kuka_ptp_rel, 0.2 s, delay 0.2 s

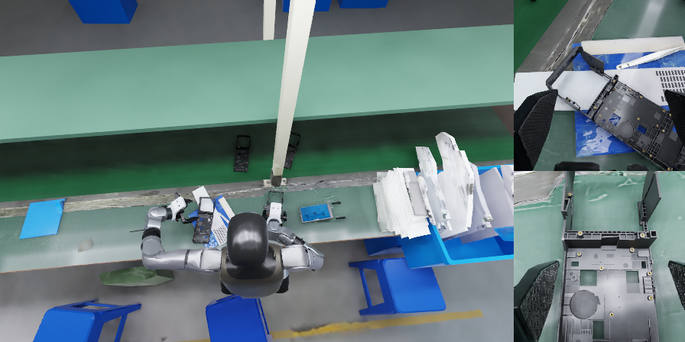R joints -11 -31 42 -29 64 24 -74, 252 -106 30, 74 -12 -66, -16 -99 1, 81. L joints -11 97 -34 17 -66 -19 -67, 239 255 129, 34 -71 -61, -90 -44 2, 81. Camera -107 -19 1131, 47 -1 -88, -3 -100 -1

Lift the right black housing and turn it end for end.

R: PTP_REL {A1 1.13, A2 1.24, A3 -1.12, A4 0.68, A5 -1.51, A6 0.89, A7 1.47}
R: GRIP(81.9)
L: GRIP(82.0)
